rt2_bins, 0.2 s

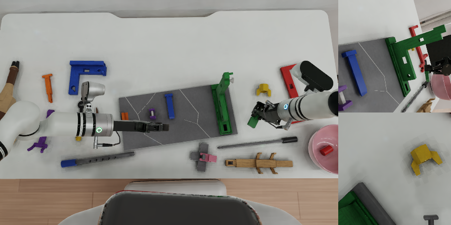R 306 -257 74, 12 23 -97, -50 -83 -26, 14. L 263 39 153, 4 -88 -48, -26 -47 85, 39. Camera 145 3 861, 22 1 -98, -2 -100 -2

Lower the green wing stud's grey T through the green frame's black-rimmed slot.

0 123 136 133 145 129 104 255 127 121 133 129 155 136 92
